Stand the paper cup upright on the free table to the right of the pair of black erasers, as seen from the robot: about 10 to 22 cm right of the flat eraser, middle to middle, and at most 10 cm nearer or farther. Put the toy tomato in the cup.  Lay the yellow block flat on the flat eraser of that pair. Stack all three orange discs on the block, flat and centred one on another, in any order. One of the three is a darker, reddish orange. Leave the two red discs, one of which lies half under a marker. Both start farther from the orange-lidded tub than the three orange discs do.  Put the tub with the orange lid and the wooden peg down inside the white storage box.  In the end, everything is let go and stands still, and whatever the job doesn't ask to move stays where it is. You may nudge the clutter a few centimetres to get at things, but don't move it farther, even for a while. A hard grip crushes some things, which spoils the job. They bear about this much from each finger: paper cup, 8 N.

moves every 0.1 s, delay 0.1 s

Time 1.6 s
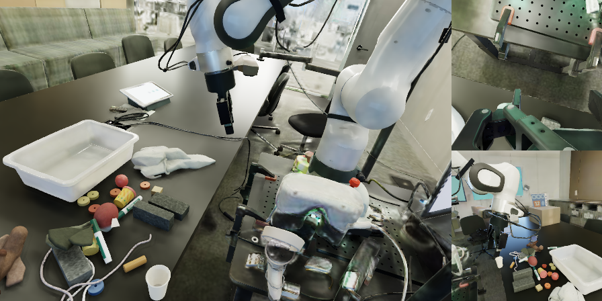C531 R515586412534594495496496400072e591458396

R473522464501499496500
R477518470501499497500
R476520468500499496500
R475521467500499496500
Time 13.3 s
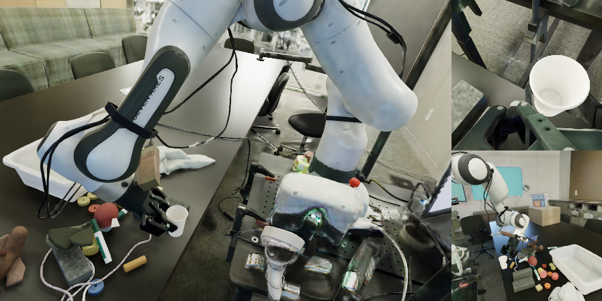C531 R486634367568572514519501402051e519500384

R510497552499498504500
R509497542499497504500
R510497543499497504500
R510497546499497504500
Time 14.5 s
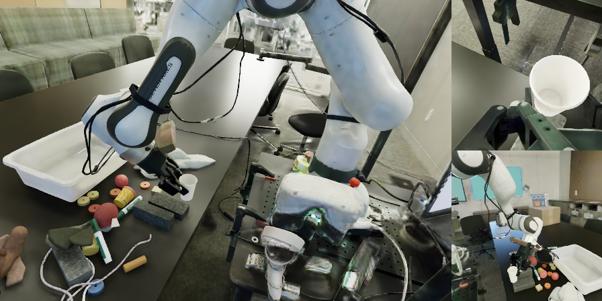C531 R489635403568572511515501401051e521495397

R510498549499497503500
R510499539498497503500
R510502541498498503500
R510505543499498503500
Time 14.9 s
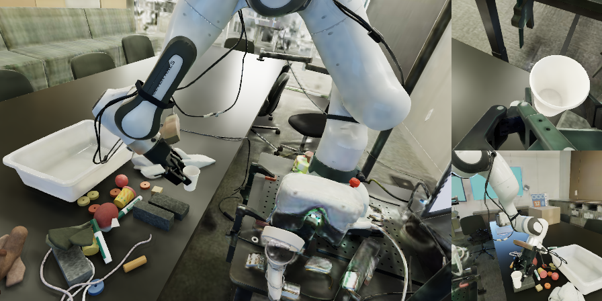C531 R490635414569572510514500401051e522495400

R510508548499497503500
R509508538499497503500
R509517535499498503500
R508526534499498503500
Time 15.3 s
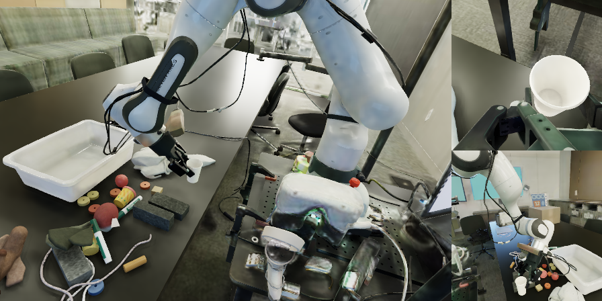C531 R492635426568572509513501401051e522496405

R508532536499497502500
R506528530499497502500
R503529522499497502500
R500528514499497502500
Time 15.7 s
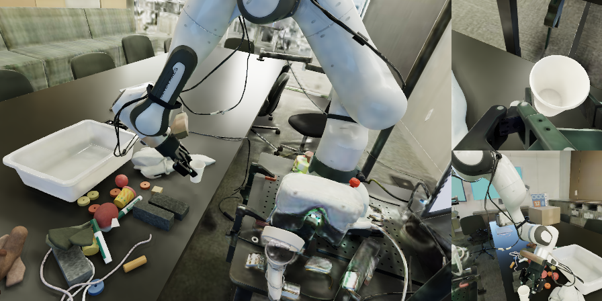C531 R494642434568573508512501401051e520499408

R498527510499497502500
R498525509499497502500
R499523509499497502500
R499519509499497502500
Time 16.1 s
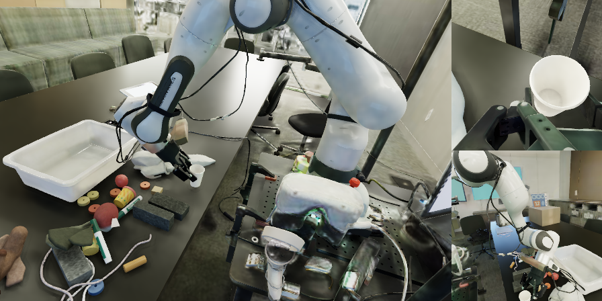C531 R494649435568573508512500401051e517504409

R499517509499497503500
R499515509499497503500
R500515508499497503500
R500515508499498502500
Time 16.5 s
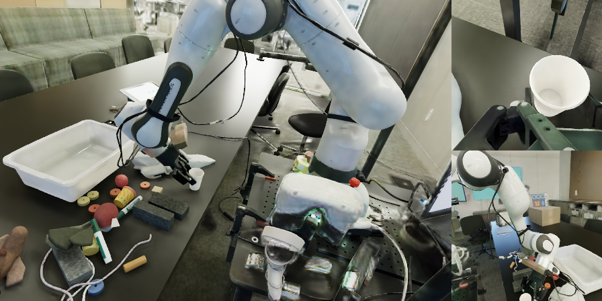C531 R494652435568573508512500401051e516507409

R501512508499498502500
R500510508499498502500
R500507507499498502500
R500505507499497503500
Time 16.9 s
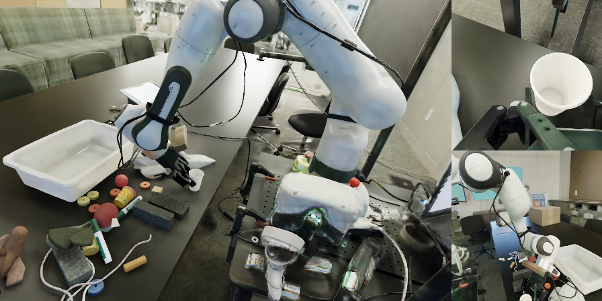C531 R494654435568573508512500401051e515509409

R501504507499497503500
R501504507499497502500
R503503505
R504503503
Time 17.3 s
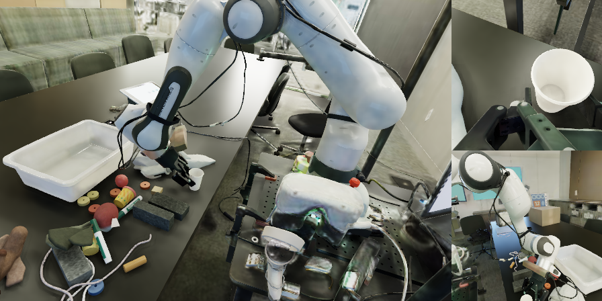C531 R493655437567573509513501401051e515509410

R503502500
R502500498
R501499497
R500498497
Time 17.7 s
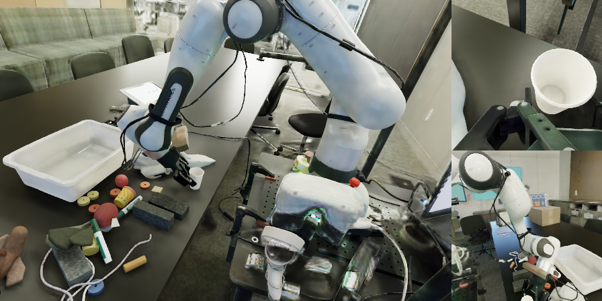C531 R494656438567574510514500401051e515509411

R500498498
R500498500
R500497500
R500497500
R500497500
R500498500
R501498500
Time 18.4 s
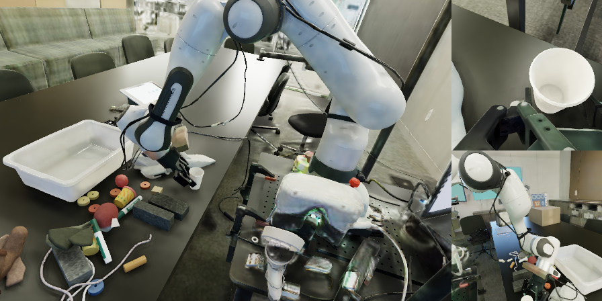C531 R494656437567574510515500401051e516509411

hold
hold
hold
hold
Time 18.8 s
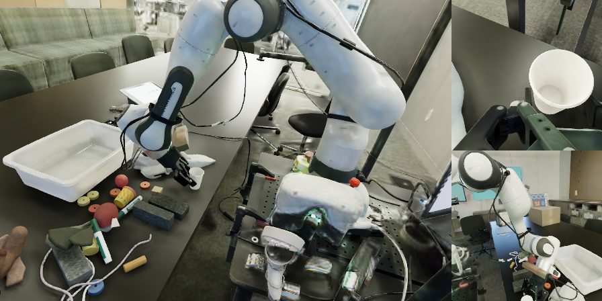C531 R494656437567574509514500401051e516509411

hold
R500500500500501500522
R500500500500501500522
R499500500500501500519
R499500499500500500510
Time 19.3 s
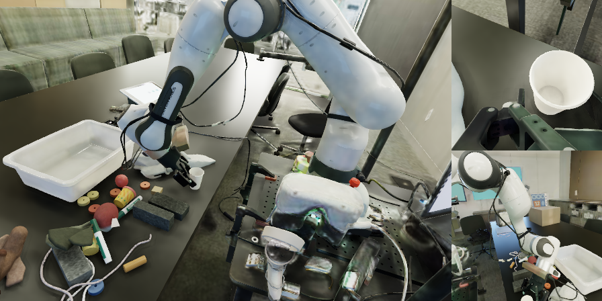C531 R494656437567574509514500401068e516509411

hold
hold
hold
hold
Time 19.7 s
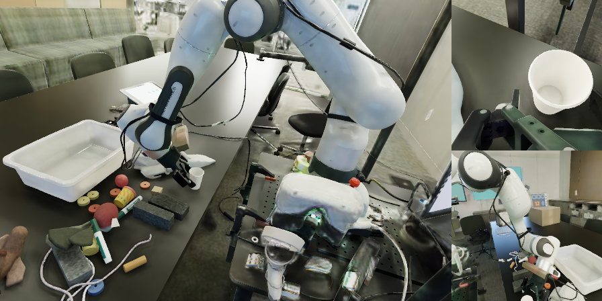C531 R494656437567574509514499401074e516508411

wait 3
R502484499501501503500
R505467497501502506500
R495465495501505513500
R486469494501507519500
R474478492500508521500
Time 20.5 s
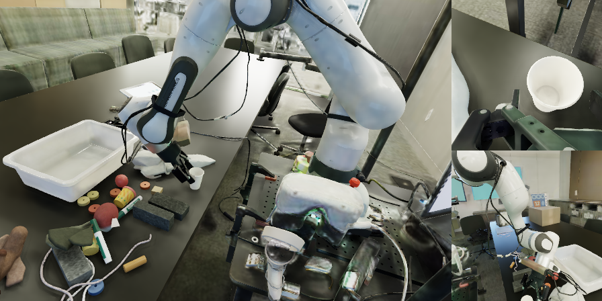C531 R492650437561578509513502401074e519502410

R468486489499508520500
R464492487498508518500
R460497486498508516500
R457499486498507514500
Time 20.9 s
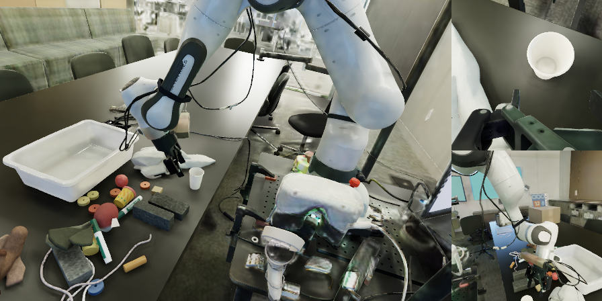C531 R481644435545589507507504400074e524494410

R454500487498507513500
R463501490499506509500
R461502492499506509500
R456504492499506511500
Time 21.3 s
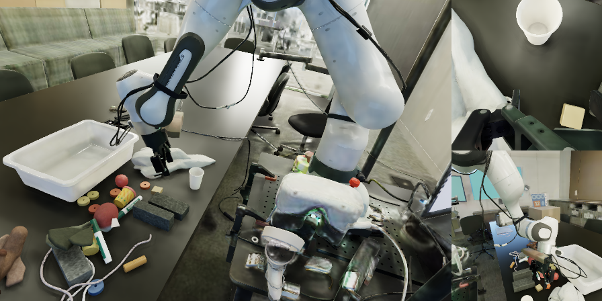C531 R469643432534594505502505400074e524493410

R450506491498506512500
R461508492498505509500
R460510493498505509500
R456512493499506510500
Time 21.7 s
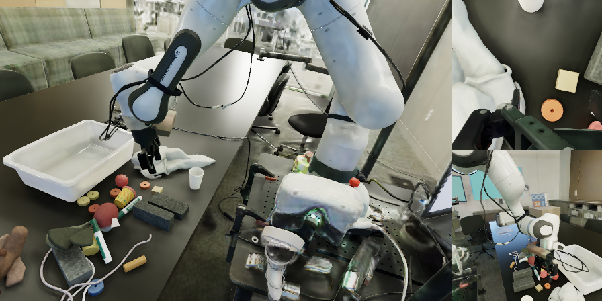C531 R458641430524597504498505400074e524494410

R449512492499506511500
R458512493499505509500
R460513493498505510500
R463514493498505510500
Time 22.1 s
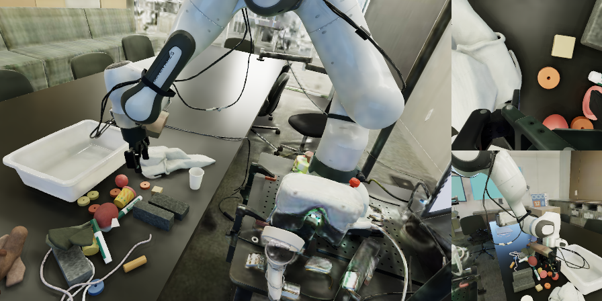C531 R447641429514599503494504400074e522496410

R465513494499505510500
R469513494499505509500
R473512495499505508500
R478512495499504507500
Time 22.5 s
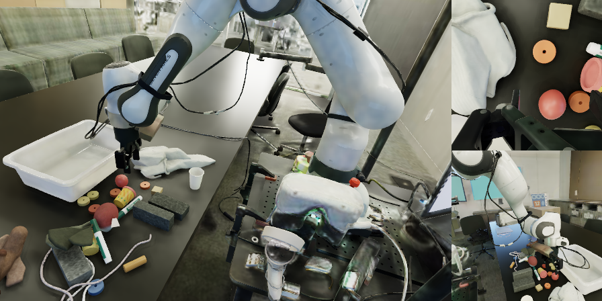C531 R438642427505600503490503401074e521498410

R481512496499504507500
R483513496499504508500
R484513496499505509500
R487514496499505510500
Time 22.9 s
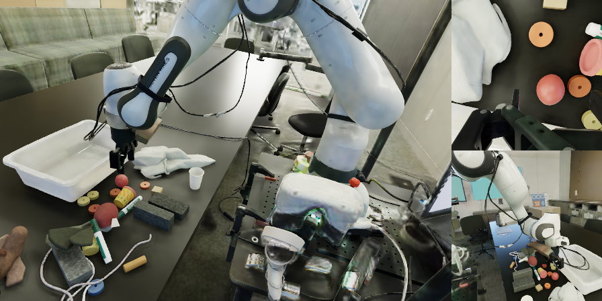C531 R433643427497600503487502401074e520499410

R489514496499505510500
R494512497499504507500
R497510497499503504500
R499508498499502502500
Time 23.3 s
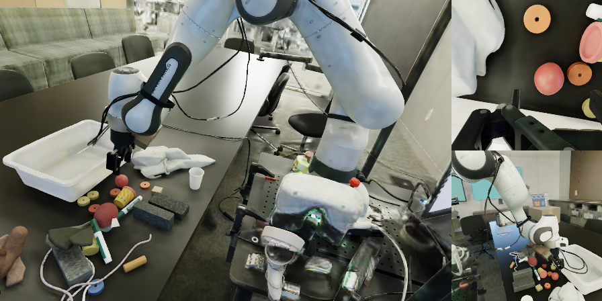C531 R430645426488599503484501401074e520500410

R499508498
R499508498
R499507498
R499506499
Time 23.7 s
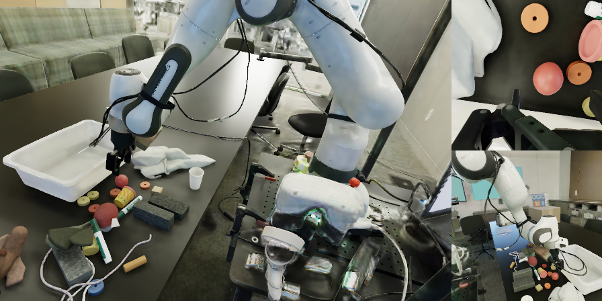C531 R430645426487599502482500402074e519501410

R499503500
R499501501
R499499503
R499499503
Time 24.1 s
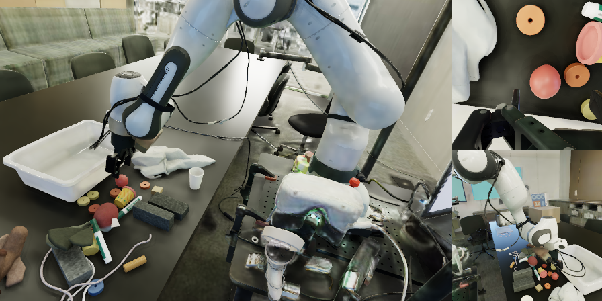C531 R430647425487599501482499402074e519502410

R499499503
R498499502
hold
hold
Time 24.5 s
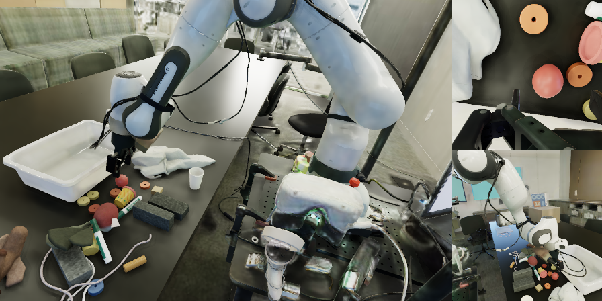C531 R430647426487599502483500402074e519502410

hold
hold
hold
hold
R500510500500500500490
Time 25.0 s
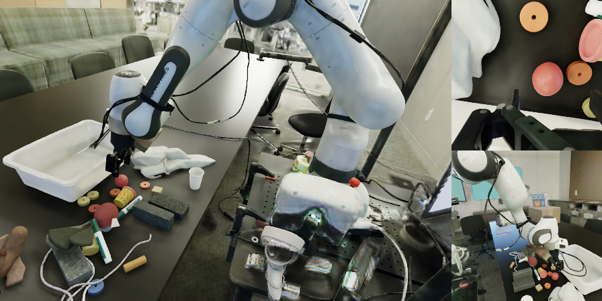C531 R430646426486599502483500401074e519502410

R499517501500500500490
R498522501500500500493
R496522501
R494519502
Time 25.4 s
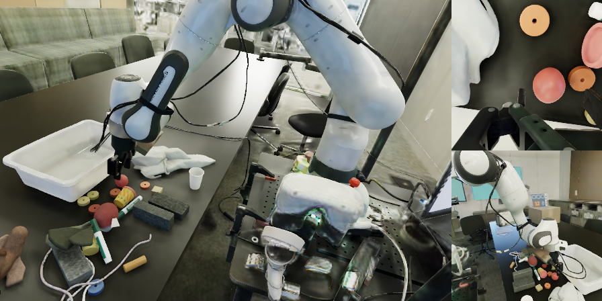C531 R430650426488599502483500401064e518504410

R494515502
R494512502
R495510501
R497510501
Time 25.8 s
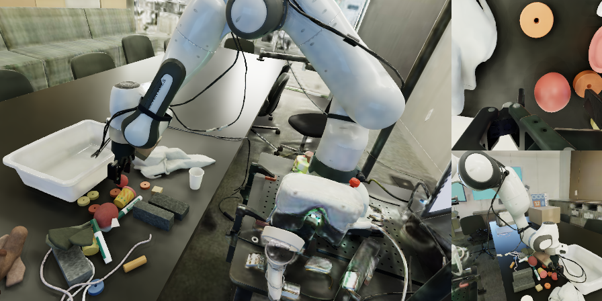C531 R430655426488599502483500401064e516508410

R498510500
R499508500
R498505500
R498502500
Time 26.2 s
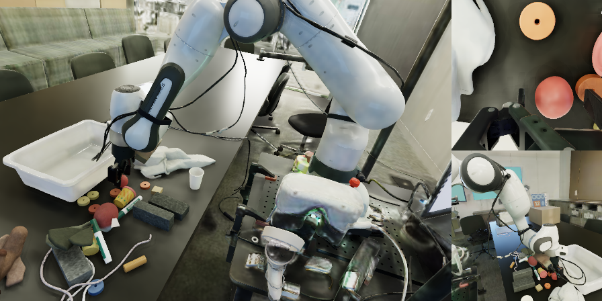C531 R430657426488599502483500401064e515510410

R497500500
R497500500
R498500500
hold
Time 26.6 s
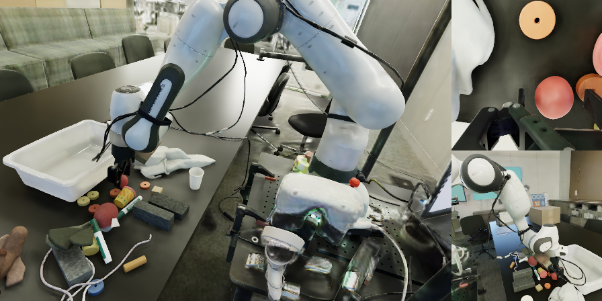C531 R430658426487599502483500401064e515510410

hold
hold
hold
hold
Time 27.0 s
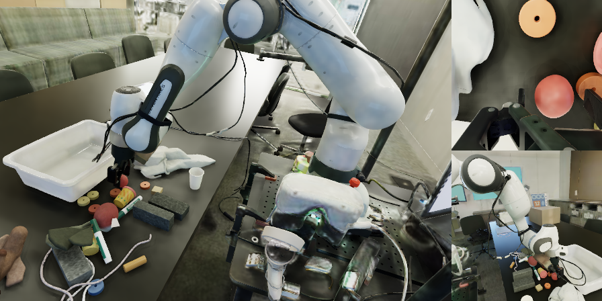C531 R429658426486599502483500401064e515511410

hold
R501500500500500500460
R501500500500500500460
R501500500500500500460
R501500500500500500460
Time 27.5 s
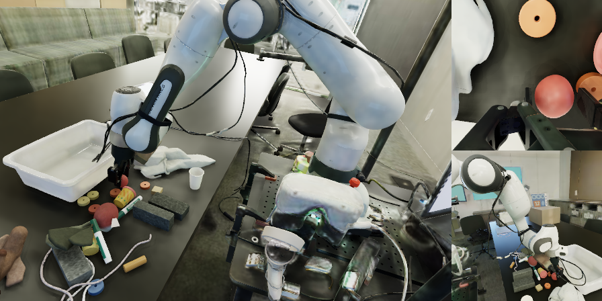C531 R429658426486599502483500401046e515511410

R501500500500500500460
R501500500500500500461
R501500500500500500462
R501500500500500500462
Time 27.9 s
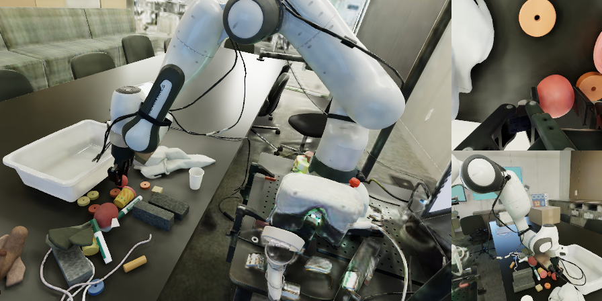C531 R429658426486599502483500401038e515510410

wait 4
R510481500
R519461499
R537451502
R552445504
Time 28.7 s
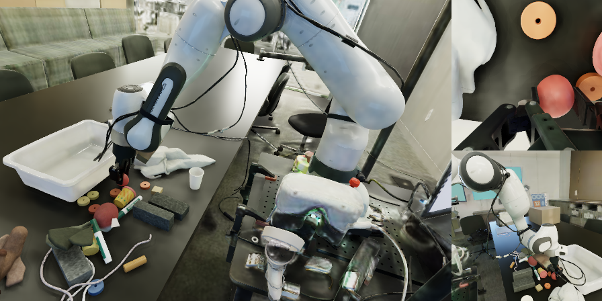C531 R431655427486599503483500401038e516507410

R560454506
R563464506
R560473506499500499490
R558478505
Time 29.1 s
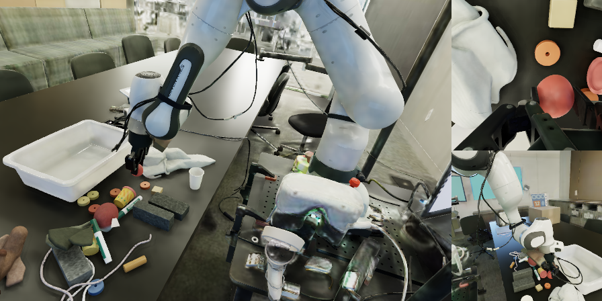C531 R444645429486599503482501402038e524494411

R555480505
R552480505
R551479505
R551478505
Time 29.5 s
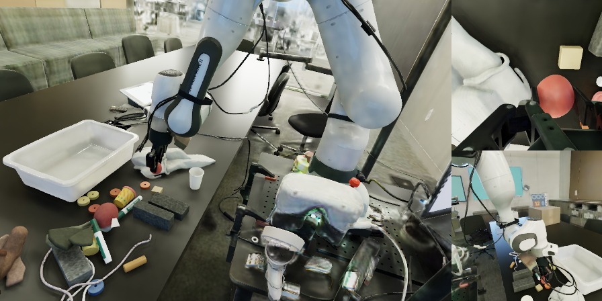C531 R460642432487599503482501402038e530487412

R549478504
R549479504
R548479503
R544480502499499501490
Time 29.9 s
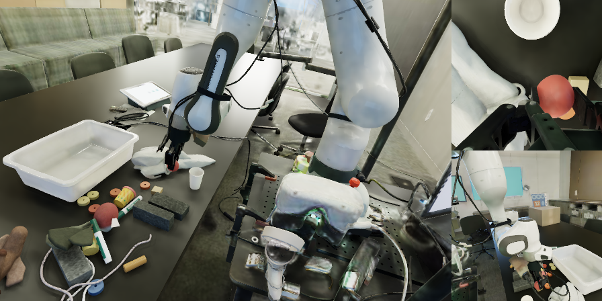C531 R474639435487599503481501402038e536481414

R533482500
R527485499
R521489499
R519491499
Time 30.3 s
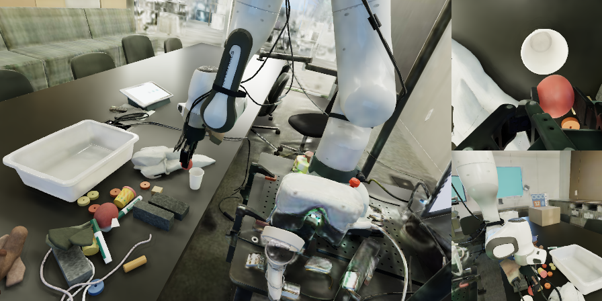C531 R485637437487599503480501402038e541477415

R516492499
R513492499
R510492498
R508492498
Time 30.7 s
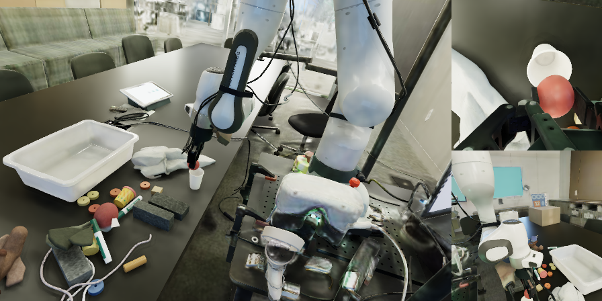C531 R491637438487599503480501402038e543476416

R507492498
R507492498
R505492498
R502491498
